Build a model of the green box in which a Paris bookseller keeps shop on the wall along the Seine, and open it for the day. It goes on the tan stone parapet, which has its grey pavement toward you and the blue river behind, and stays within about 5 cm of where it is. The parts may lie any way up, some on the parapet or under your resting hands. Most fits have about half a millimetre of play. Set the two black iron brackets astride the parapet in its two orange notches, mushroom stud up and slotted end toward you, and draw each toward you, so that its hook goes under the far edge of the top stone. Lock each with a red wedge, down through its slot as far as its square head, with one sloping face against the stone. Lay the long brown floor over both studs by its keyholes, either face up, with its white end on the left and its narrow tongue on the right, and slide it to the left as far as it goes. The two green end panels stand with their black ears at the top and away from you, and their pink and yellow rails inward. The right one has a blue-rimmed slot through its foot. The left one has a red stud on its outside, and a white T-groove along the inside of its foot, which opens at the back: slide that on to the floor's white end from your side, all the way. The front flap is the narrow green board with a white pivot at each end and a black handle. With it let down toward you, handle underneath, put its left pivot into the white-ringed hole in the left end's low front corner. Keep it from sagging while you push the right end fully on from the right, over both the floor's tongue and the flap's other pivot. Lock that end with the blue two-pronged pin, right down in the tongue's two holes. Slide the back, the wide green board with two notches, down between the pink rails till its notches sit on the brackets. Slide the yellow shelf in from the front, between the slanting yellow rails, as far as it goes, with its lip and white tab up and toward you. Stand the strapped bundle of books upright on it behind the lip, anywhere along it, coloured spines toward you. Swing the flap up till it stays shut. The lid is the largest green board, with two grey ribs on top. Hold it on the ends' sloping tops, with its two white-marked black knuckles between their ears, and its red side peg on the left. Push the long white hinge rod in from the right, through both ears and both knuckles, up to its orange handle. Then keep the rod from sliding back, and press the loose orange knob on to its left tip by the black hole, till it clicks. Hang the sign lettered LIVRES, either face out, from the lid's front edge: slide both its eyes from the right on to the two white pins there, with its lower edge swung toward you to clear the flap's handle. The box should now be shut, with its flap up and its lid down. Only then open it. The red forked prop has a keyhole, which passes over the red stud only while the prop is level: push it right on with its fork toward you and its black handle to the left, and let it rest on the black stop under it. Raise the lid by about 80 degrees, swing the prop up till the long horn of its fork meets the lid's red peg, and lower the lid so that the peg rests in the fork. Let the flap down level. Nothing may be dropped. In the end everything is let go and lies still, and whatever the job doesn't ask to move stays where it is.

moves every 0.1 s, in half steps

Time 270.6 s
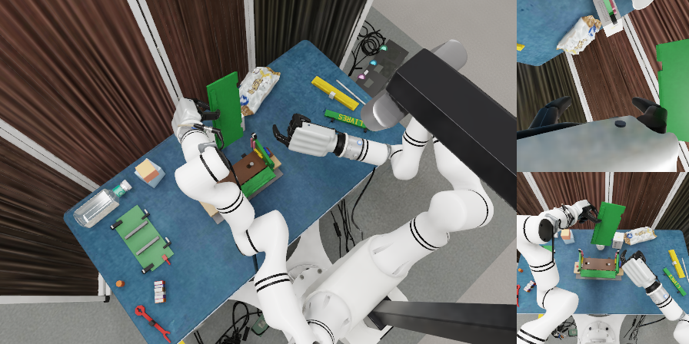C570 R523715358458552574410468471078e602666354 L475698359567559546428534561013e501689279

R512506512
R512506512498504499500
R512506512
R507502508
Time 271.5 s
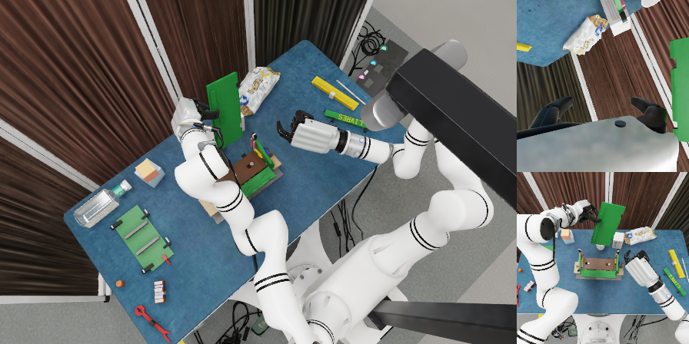C570 R525717362461554575409469475074e603667354 L475698360567560545428534561013e501688279

R525532536495514496489 L491522523490508515492
R531540546494518495493 L489526528489508519492
R529540545494518495500 L490526526488508516492
R529540545493518497493 L489524523488508516492
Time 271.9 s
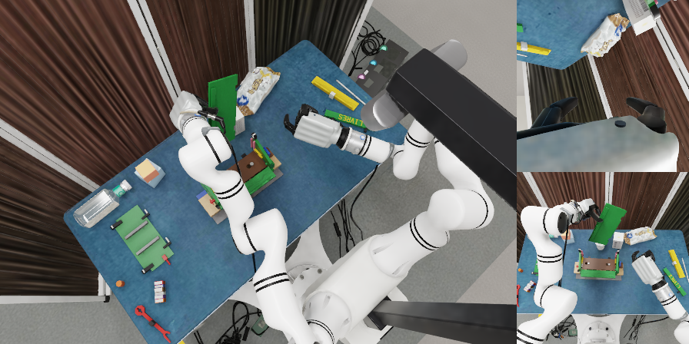C570 R532725371473558577405472488059e605671355 L473705365561571535428531562013e500684279

R531540546493518497493 L489524523489508519492
R534544550492520494500 L490526526488508521492
R520528532495512496500 L494516517494506513492
R520528532495512497493 L494510513494506513492
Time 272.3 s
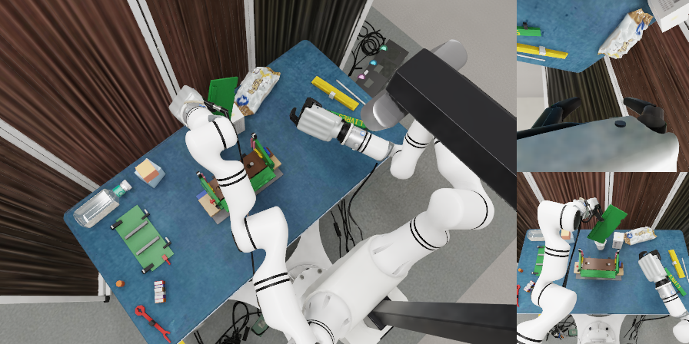C570 R537732379483562576403474500052e607674355 L471710369554580527428527564013e501680280

R528538540493516497492 L494516513490508517492
R536546550492520494500 L495522515486510520492
R521528530495512496500 L497510512493506514492
R520528532497512496495 L497508507493504514492
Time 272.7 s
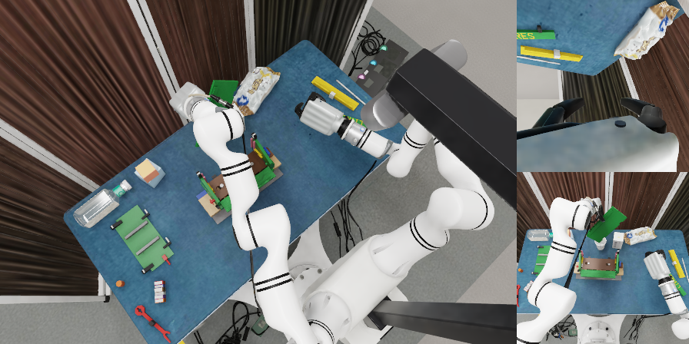C570 R542739387493566575403477511044e608676355 L469713371545587518428524565013e502674280

R526538539493516497495 L497514505491506518492
R534546550492520494500 L502518505489510519492
R520528532495512496500 L500508504492506512492e512460499
R520530532495512497500 L504504502493506514492e513470500
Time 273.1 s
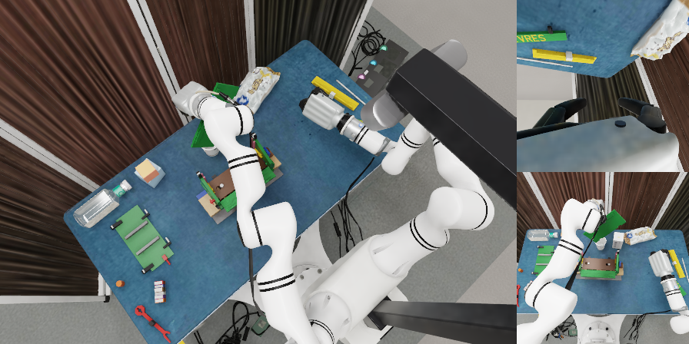C570 R547746395503569572404481522040e608679355 L469716372536593510429520567013e504668280

R528538540493516497500 L503504499491506518492
R536546550494520495500 L507514499488508521492
R521528530496512498500 L507514499491506514492
R521528530495512497500 L509508495491506514492
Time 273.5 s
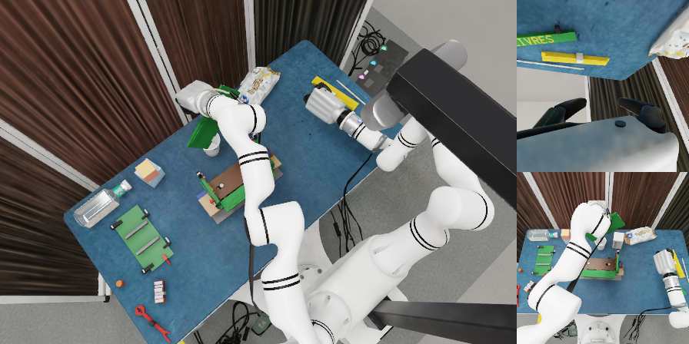C570 R553753402513571569407485533040e608682355 L470718371525597504430516569013e507667281

R525538541494516495500 L511508492490506517492
R534546550492520494500 L515510487488508521492
R519530529495512497500 L511510490491506514492
R520528532495512496500 L512504488494506513492
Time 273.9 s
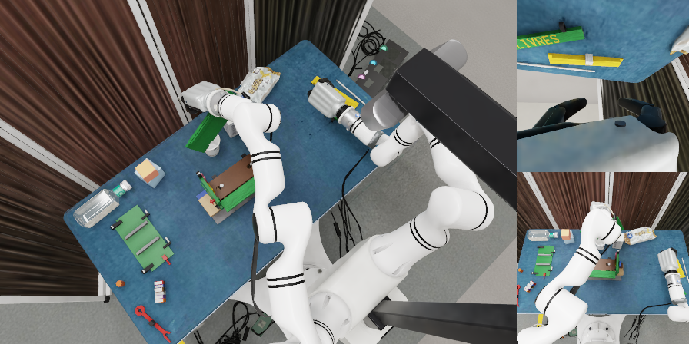C570 R557759409521573565410489542040e607684355 L472719370515599496431513571013e511669282

R527538542494516495500 L515504483493506519492
R534544550494520495500 L520516476489504519492
R519528529495512497500 L514514485492504512492
R521530530495512497500 L515502483493506514492
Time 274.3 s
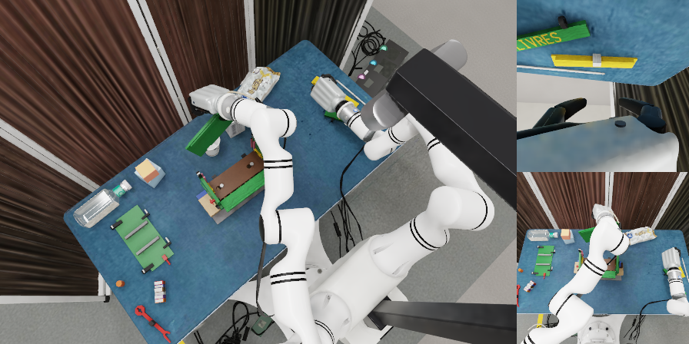C570 R562766417531575559415494552040e606687355 L474720367503600491433509573013e514681283

R527538542493516497500 L521500475490506522492
R530540543493518497500 L525504472490506522492
R522530533495514497500 L530508470489508523492
R516522523496510498500 L530512470491506524492
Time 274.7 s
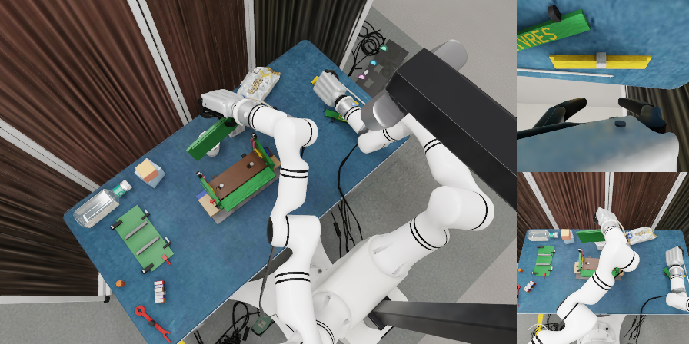C570 R568774425539576552421499561039e605691354 L479719361485597484436502576013e519691282

R512516517498506499500 L526520473490504520492
R505508507 L518520480493504514492
R504504502 L511520485496502509492
L508520488495502506492
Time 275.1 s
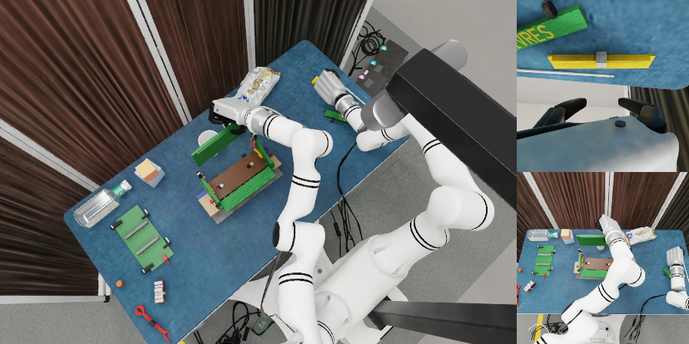C570 R569775427540576551422499563039e604692354 L482722358475595481437500578013e522697280

L507518490496502505492
L507514490497500505492e488514497
L504512491e484508497
L501512494
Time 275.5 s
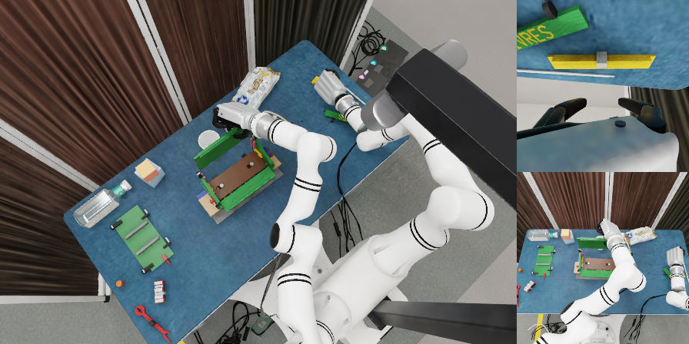C570 R569775427540576551422499563039e604692354 L484726356472594479438499578013e520700279

L498510499
L501510498
L501508498
Le489502499
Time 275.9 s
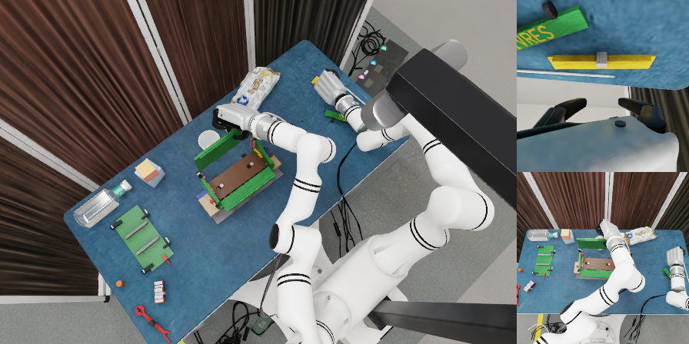C570 R569775427540577550422499563039e604692354 L484727356472594479438499578013e520700279

Le489500499
hold
hold
hold
